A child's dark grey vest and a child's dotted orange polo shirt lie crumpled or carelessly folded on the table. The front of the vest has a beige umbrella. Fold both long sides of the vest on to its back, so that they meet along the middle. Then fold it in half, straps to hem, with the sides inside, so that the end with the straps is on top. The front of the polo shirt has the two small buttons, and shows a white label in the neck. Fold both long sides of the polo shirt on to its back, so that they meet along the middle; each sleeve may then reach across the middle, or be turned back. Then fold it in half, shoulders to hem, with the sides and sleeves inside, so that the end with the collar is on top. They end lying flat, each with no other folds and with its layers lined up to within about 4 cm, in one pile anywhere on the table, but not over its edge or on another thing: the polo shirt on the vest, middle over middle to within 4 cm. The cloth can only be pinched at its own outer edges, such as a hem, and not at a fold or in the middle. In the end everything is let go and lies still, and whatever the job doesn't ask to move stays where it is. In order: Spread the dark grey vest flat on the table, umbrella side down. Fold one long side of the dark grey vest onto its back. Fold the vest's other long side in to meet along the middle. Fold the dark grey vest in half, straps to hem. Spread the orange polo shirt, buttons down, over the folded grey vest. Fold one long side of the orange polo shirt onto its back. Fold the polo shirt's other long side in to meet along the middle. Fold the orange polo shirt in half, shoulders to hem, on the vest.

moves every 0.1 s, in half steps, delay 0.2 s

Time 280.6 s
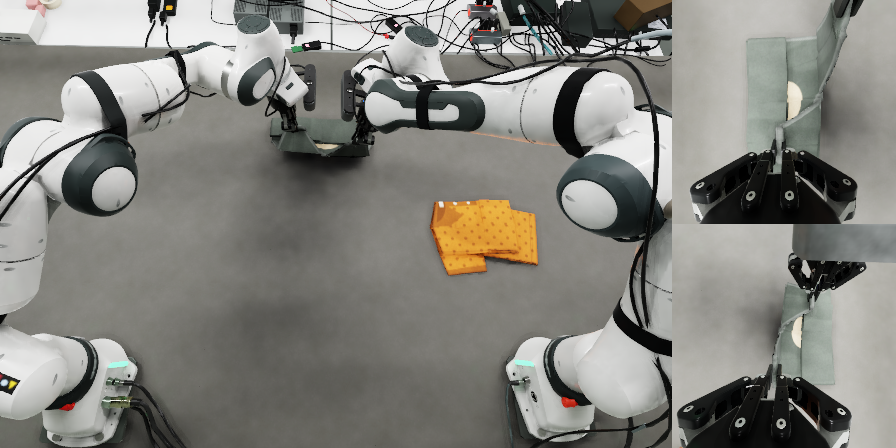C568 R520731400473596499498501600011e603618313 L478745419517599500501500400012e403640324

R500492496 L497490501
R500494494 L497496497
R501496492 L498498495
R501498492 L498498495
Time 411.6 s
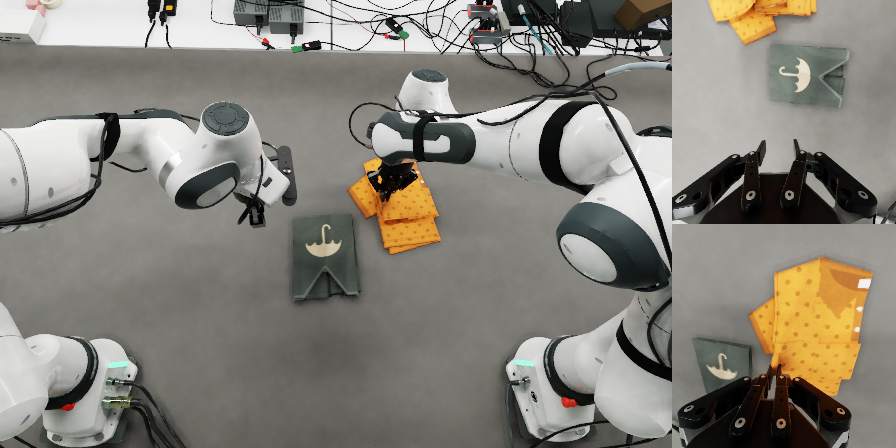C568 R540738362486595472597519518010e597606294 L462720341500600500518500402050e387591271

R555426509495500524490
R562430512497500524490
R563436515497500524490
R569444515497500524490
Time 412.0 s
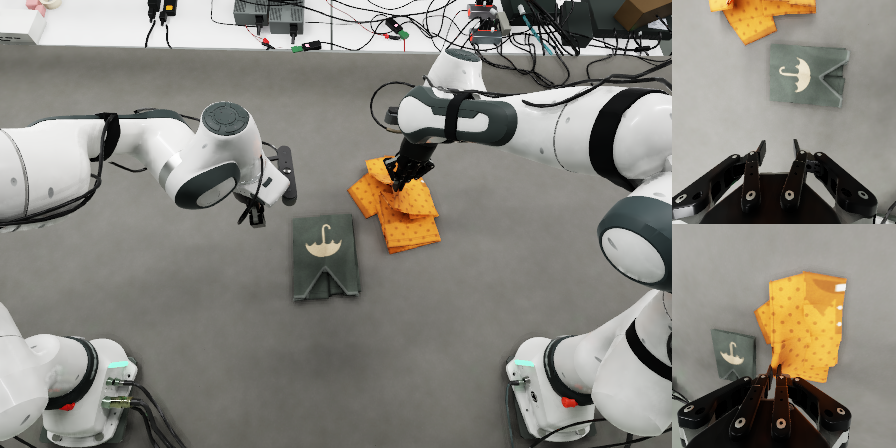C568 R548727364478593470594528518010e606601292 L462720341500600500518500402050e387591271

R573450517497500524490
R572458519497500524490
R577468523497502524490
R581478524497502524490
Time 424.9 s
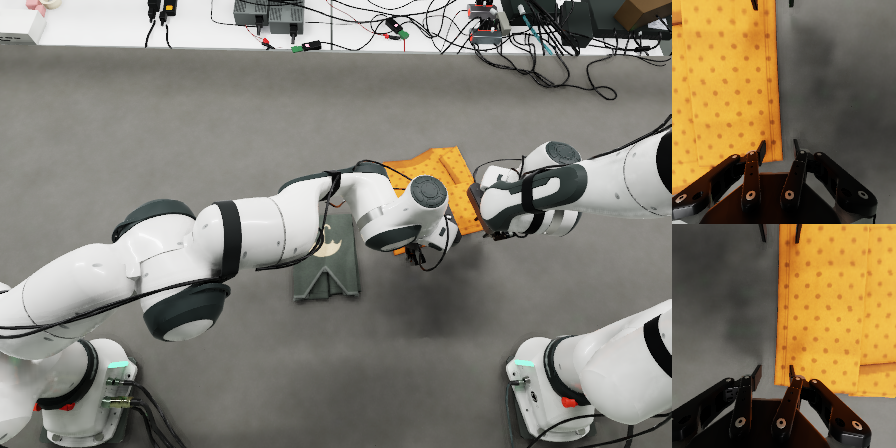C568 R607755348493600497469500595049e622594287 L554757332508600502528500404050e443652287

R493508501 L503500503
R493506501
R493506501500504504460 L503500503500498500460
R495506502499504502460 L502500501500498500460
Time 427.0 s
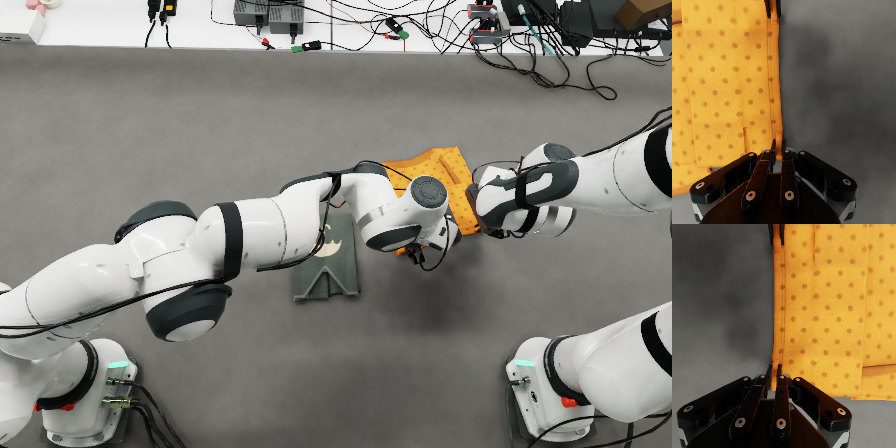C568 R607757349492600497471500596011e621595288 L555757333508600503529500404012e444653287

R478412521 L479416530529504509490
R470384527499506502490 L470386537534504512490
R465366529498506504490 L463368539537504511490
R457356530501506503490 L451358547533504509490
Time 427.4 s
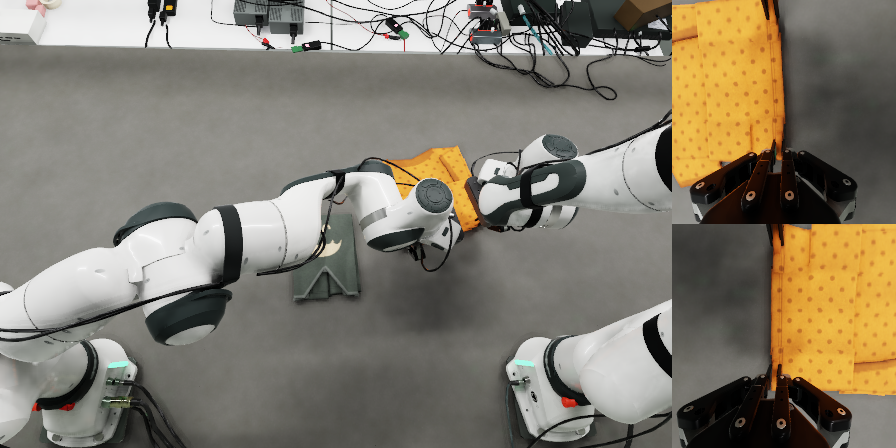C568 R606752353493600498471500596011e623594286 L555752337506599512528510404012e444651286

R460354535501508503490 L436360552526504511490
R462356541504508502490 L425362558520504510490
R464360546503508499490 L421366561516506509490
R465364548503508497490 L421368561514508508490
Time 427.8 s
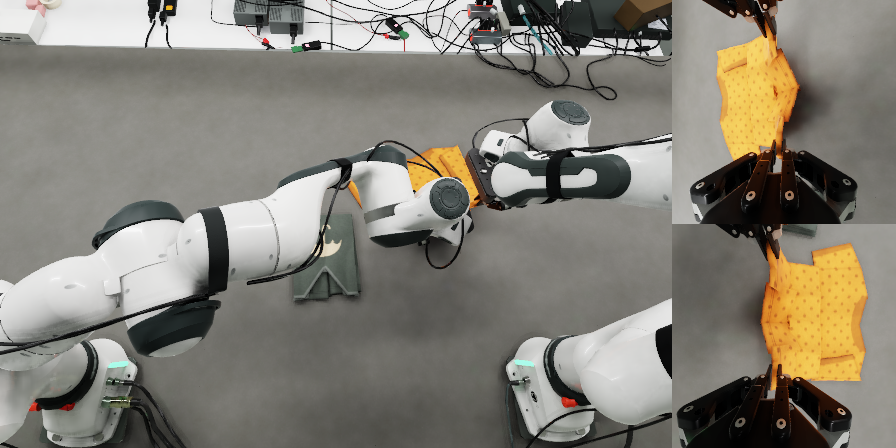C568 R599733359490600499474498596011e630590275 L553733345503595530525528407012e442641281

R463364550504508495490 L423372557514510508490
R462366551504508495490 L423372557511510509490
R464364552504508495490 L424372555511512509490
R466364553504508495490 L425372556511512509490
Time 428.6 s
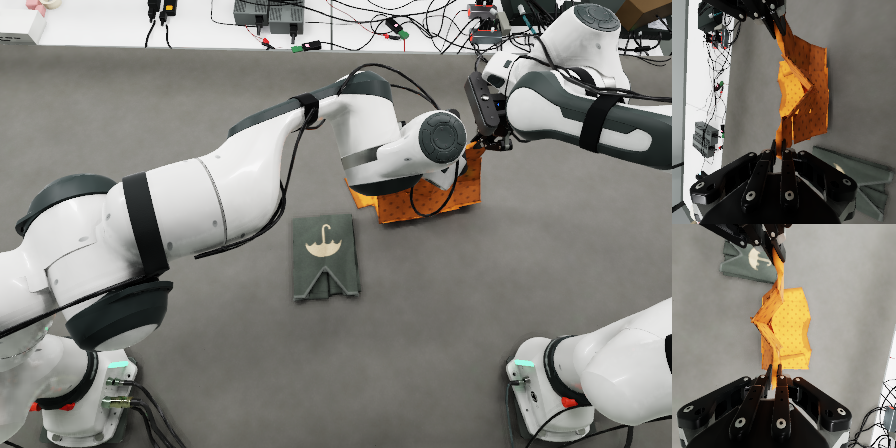C568 R585692378486599505480492598011e634589267 L538691369500588548520547414012e431621281

R462380571512510492490 L423388566516512509490
R462388577514510493490 L423392568516512509490
R459394585515510491490 L422394570518512509490
R457396589515512491490 L424394570519512508490
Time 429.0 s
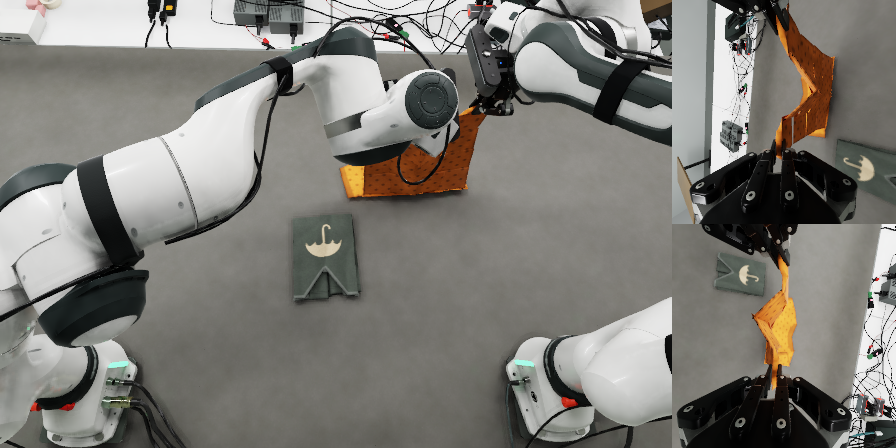C568 R578672386484598513483485597011e633589268 L530672381500582557517557419012e426616282

R457396590515512491490 L426396569519512508490
R456394592516512492490 L428396570519514506490
R456392592516512492490 L432396572519514506490
R456394592516512493490 L433398574519514506490
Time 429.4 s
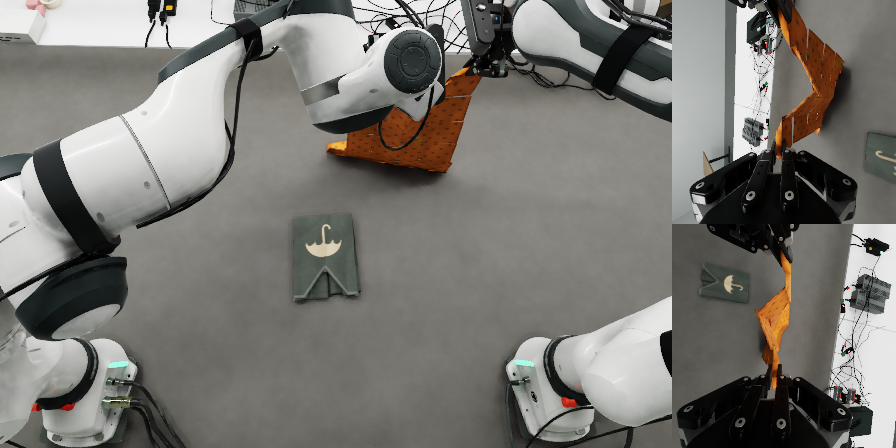C568 R570655397484596522486476596011e629590272 L521655394498575567514566426012e422612283

R456394592516512493490 L433400574519514506490
R453418589518512492490 L431420569513514505490
R448440585520512493490 L429442562507514503490
R450462575520512493490 L433460553503512503490
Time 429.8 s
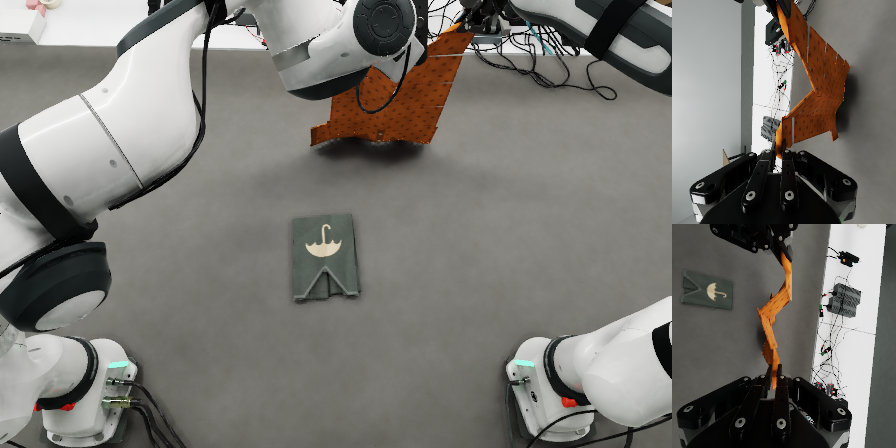C568 R562639409483594531488467594011e623591279 L512640406499567574511574434012e417609284

R445480572522510494490 L427480548497512503490
R442490574526510495490 L422496544493512501490
R438496574528510496490 L418506542489512500490
R455498557521510496490 L439510523487512499490
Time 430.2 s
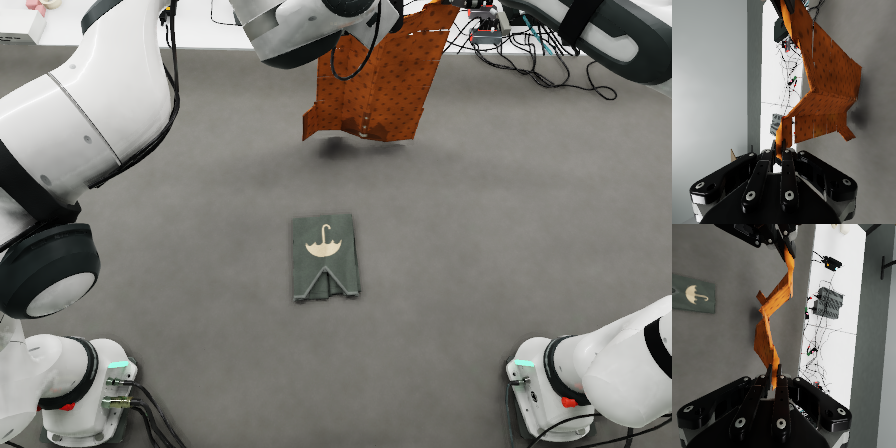C568 R553635417484590539490459590011e618594285 L502634417498565576509576436012e413607287

R455498557523508496490 L438510520488512497490
R452494560525508497490 L437508517486512497490
R443492565529508499490 L430508523484512496490
R457496554522508498490 L443508513486512497490
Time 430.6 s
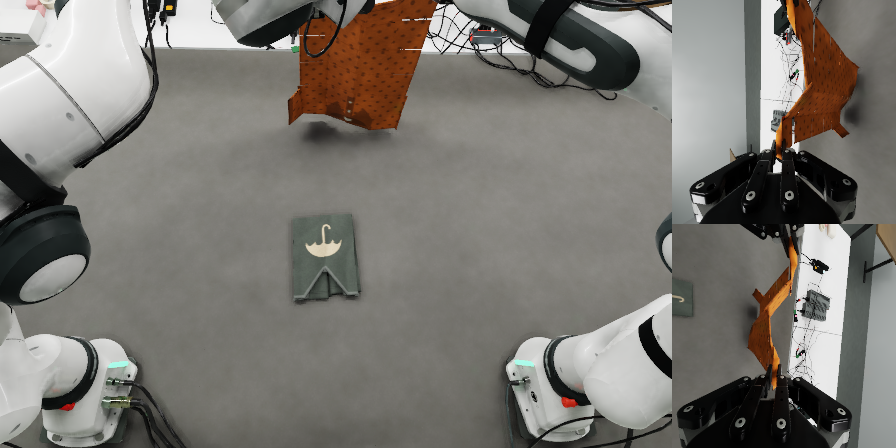C568 R545636424484586549491449586011e614596288 L492634424498567574508574433012e410606289

R451498556522508498490 L440506519488512497490
R449496561525508497490 L440508519486512497490
R441492566529508499490 L434508525487512495490
R453494557524508499490 L448506516489512495490
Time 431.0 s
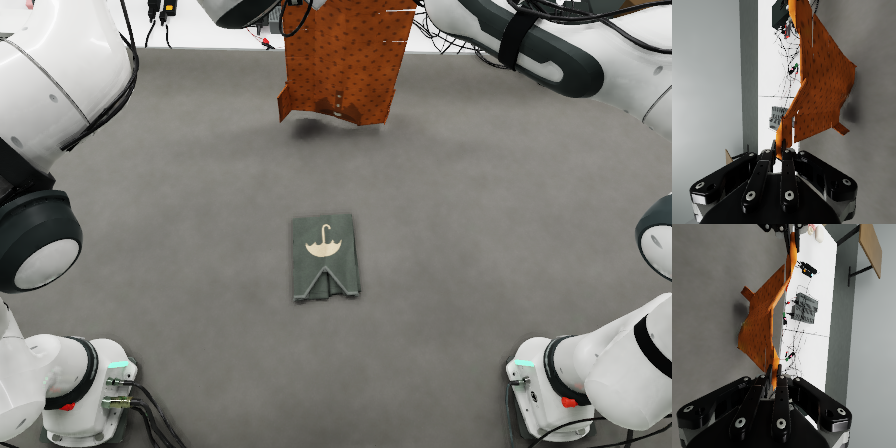C568 R537636430484580557492441580011e610599291 L482634431498570571508571430012e407605291

R456496555524508499490 L450504516490512494490
R463494554522508498490 L459502511489512495490
R466490553522508498490 L461502510489512495490
R468490547520508499490 L464498509491512494490
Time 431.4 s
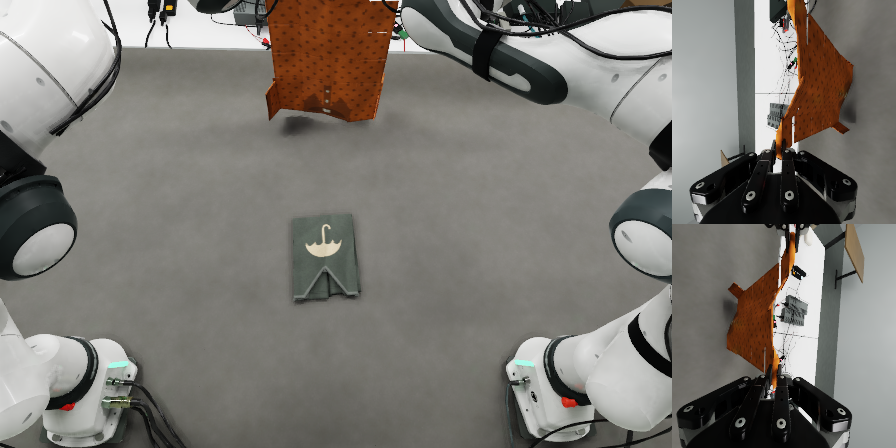C568 R529637436483574565493434574011e606602294 L473635436499573569508568427012e404605294

R474490543518508499490 L471498508493510495490
R480490539516508498490 L480496502493510495490
R486490535516506498490 L487496499495510496490
R486488533513506499490 L490496498495510496490
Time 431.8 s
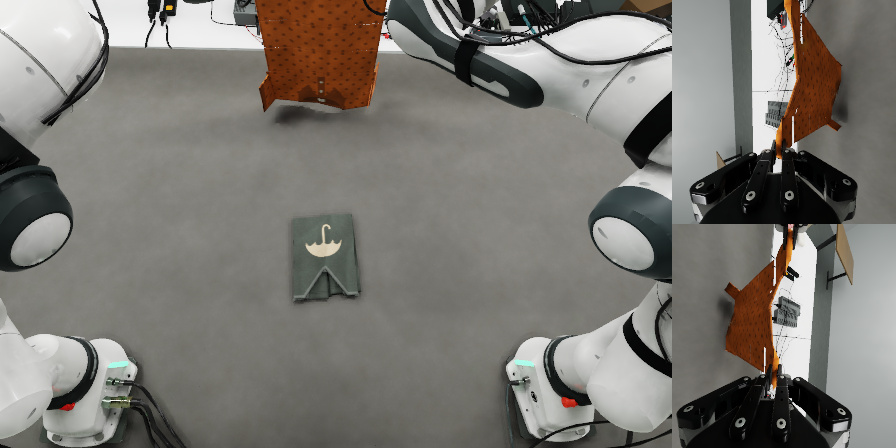C568 R524637439484570569494429570011e603604297 L467636440499575567507567426012e402605295

R490490530513506499490 L490496498495510496490
R490490530513508499490 L489498500493510495490
R490490530513508499490 L488498502493510495490
R491492527512506498490 L491498501495510496490
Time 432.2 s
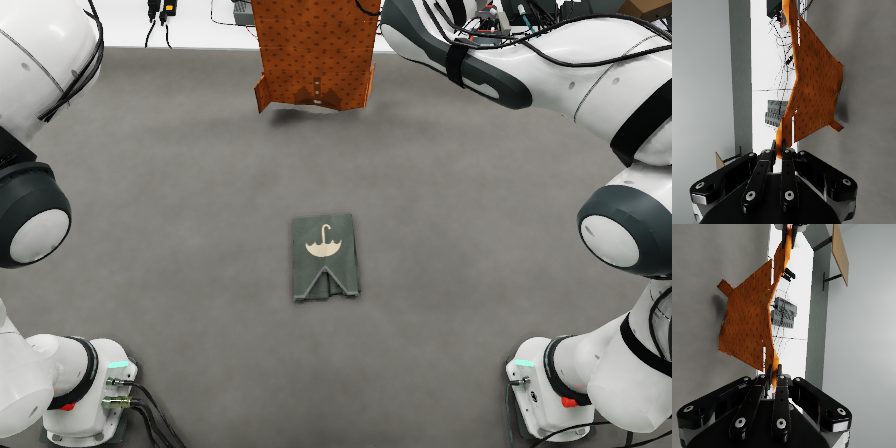C568 R521637442483568571494427568011e601606298 L464636441500575566507566425012e401605296

R495492524510506497490 L496498498495508496490
R500490522510506497490 L502500494495508496490
R502490520510506497490 L506500491495508496490
R503490519509506499490 L506500491495508496490
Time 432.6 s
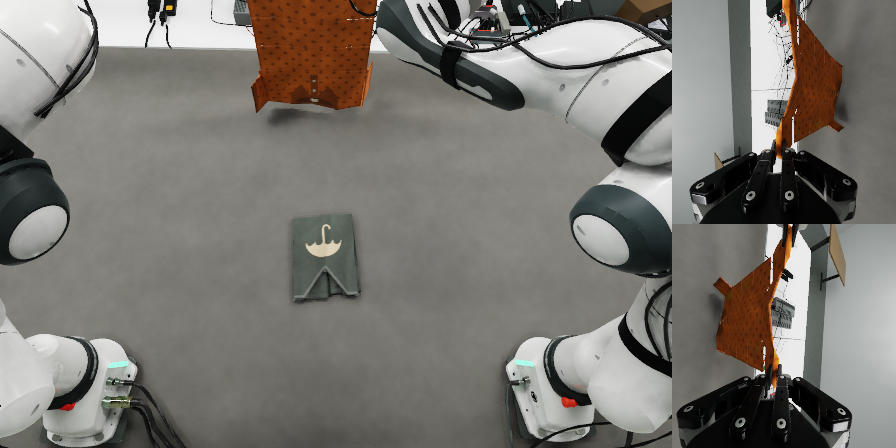C568 R520637443483567572494426567011e600607299 L463635442500575566507566425012e401605296

R504492517507506499490 L505500493495508496490
R503494514507506499490 L502500494497506497490
R500496511 L500498496
R498498506e503504510 L500498494
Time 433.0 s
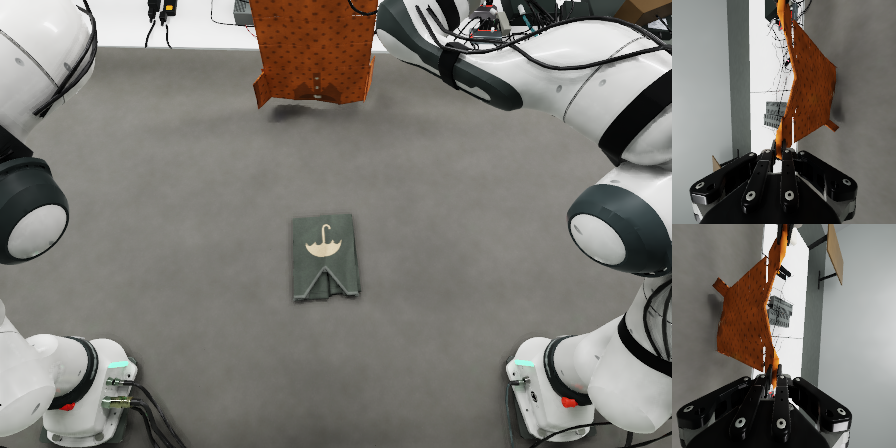C568 R520636444485565575495424565011e599608299 L463636442503576564506564424012e400605297

Re506502507 L500496494
L500498494
L500500496
R504500500 L497502497
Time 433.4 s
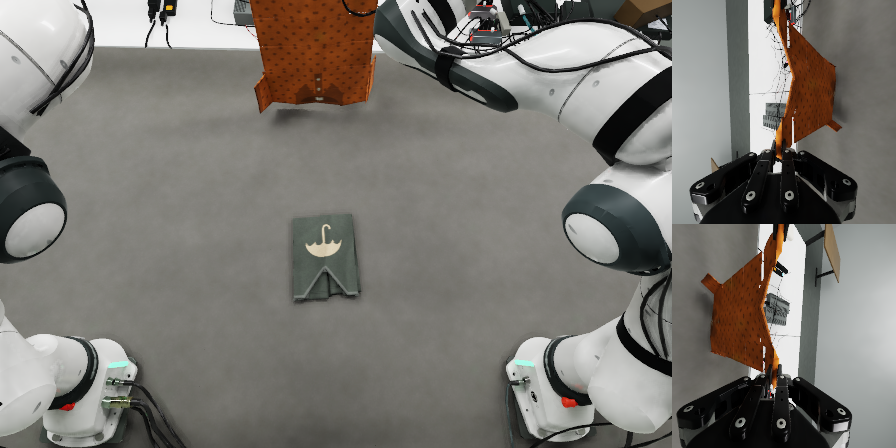C568 R520636445487563576495423563011e599609300 L464635441504577564506564423012e400605297

L497504497
R502500496 L499504497
R500500494 L499504497
R500500494
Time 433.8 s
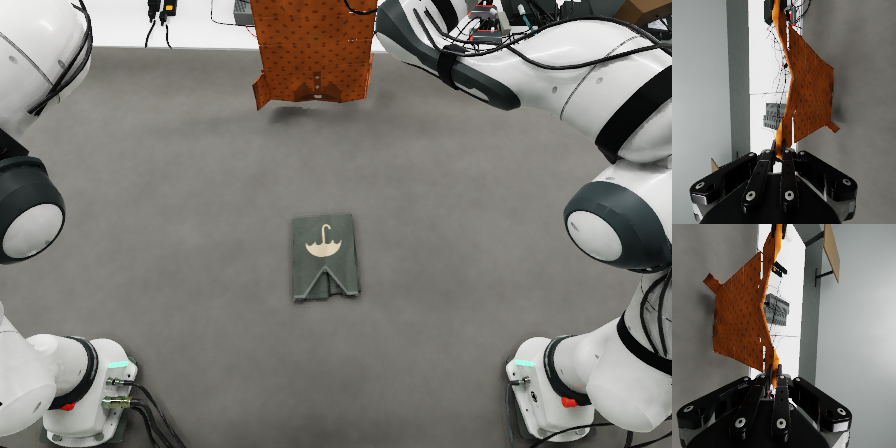C568 R520636446486563576496423564011e599609300 L463635441504577564506564423012e400605296

R502500494
R504500495
R504500495
R504500495
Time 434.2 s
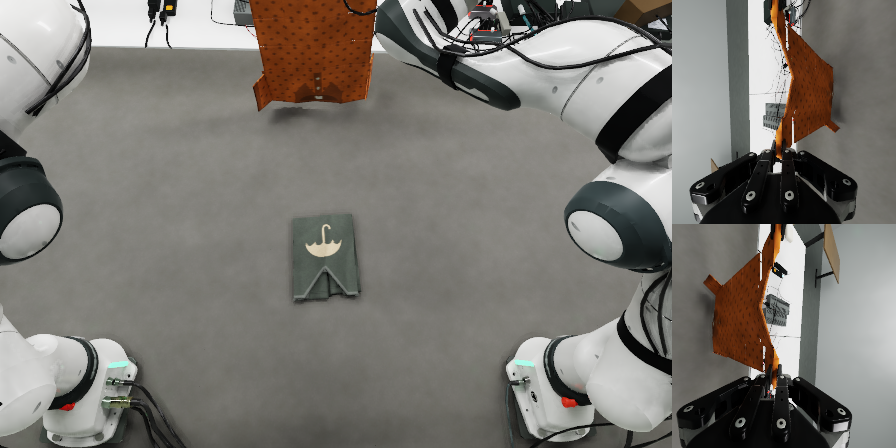C568 R520636445486563576496423564011e600609301 L463635441504577564506564423012e399605296

R503500497
R503500497
R503498497
hold
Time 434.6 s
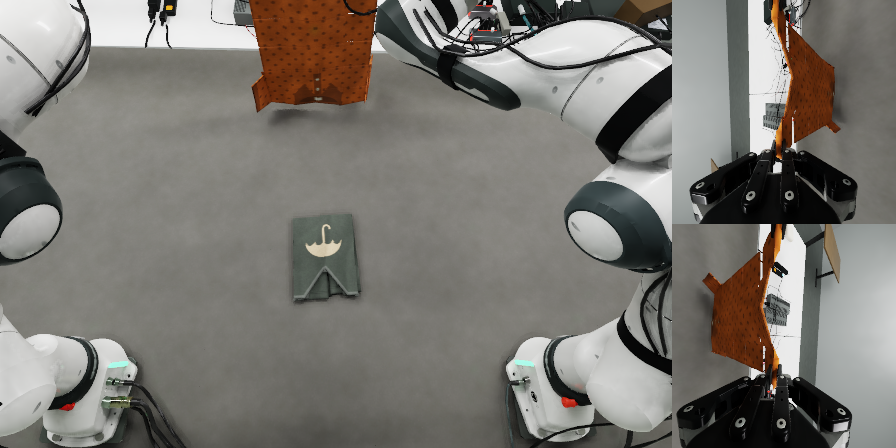C568 R520636445486564576496423564011e600609300 L463635441504577564506564423012e399605296

hold
hold
hold
R499504497
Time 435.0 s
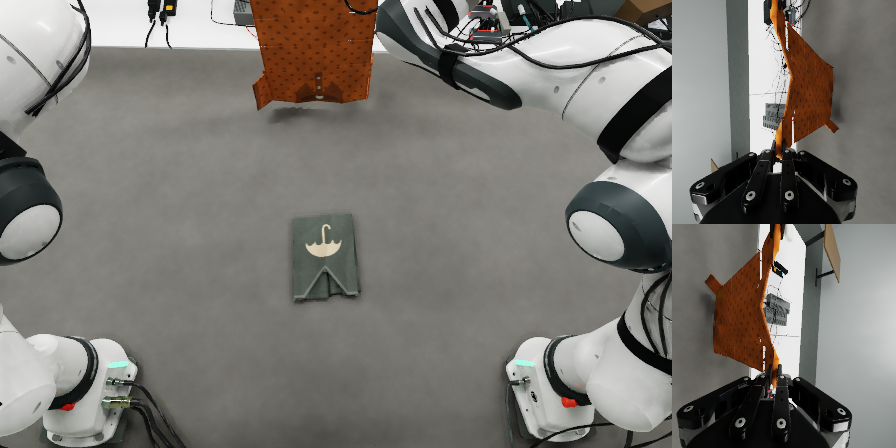C568 R520635445486564576496423564011e600608300 L464635441504577564506564423012e399605296

R499504497
R499504497
R499504497
R499504497
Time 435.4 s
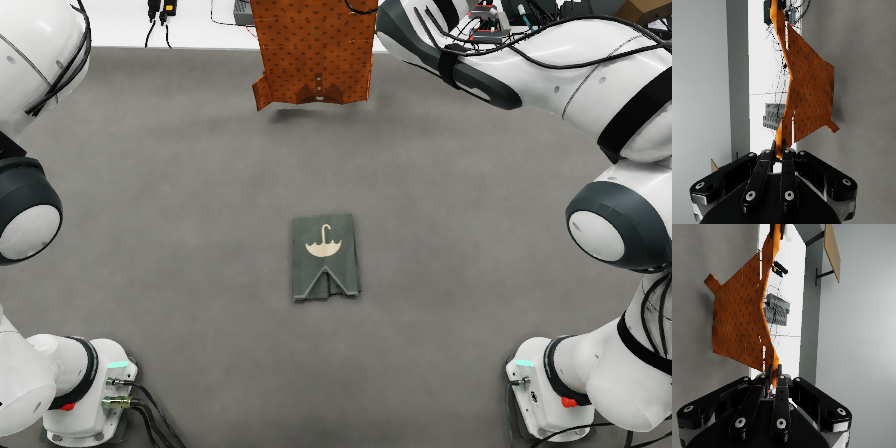C568 R520635445486564576496423564011e600608300 L464635441504577564506564423012e399605296

hold
hold
hold
hold
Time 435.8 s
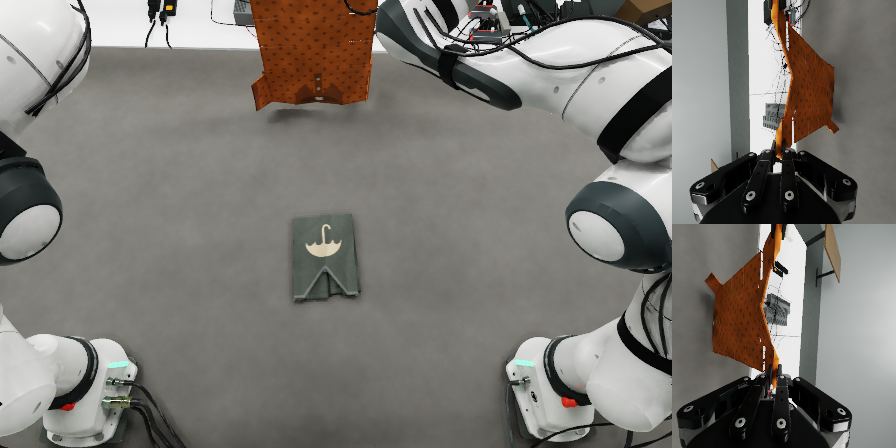C568 R520636445486564576495423564011e600608300 L464635441504577564506564423012e399605296

hold
hold
hold
hold
hold
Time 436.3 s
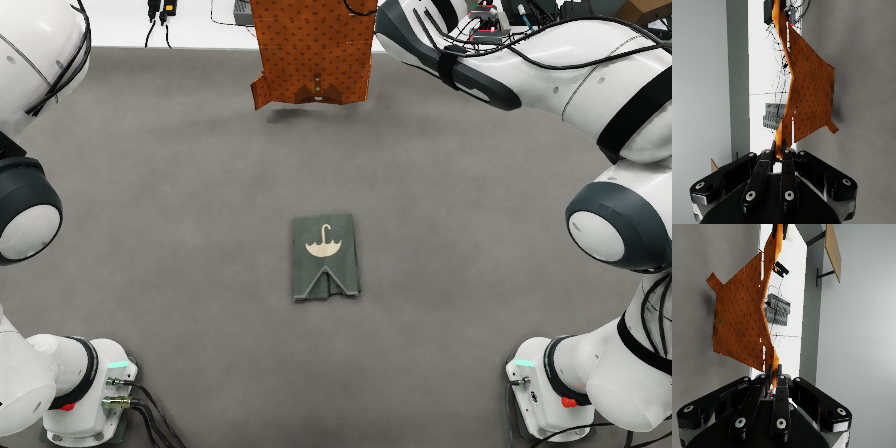C568 R520636445486564576495423564011e600608300 L463635441504577564506564423012e399605296

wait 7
R500506496 L500506496
R500512489 L500514489
R502526468497500501490 L502528468
R505534450 L501538449
R509538430490502503490 L501540423496502500490
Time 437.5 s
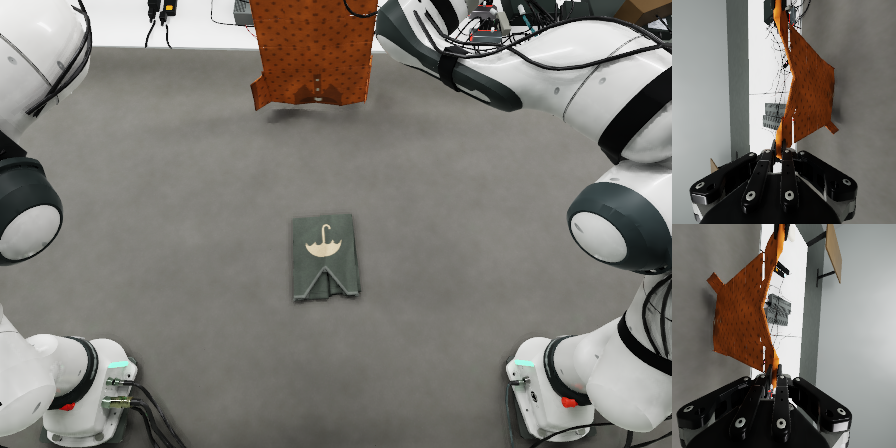C568 R520637444486564575494424564011e600607299 L464637440504577564506564423012e399604295

R511538414484502502490 L498538404491502501490
R513536404476504501490 L494534394487502499490
R515536400471504501490 L493534389486502498490
R510528422475506503490 L492526415487502499490
